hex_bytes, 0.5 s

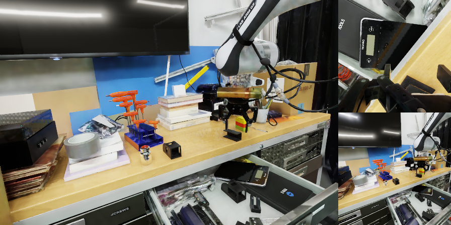R 254 235 625, -2 100 3, -87 -3 49, 67. Camera 652, -2 23 97, 100 7 0

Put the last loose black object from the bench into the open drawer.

532895809809803B7C366
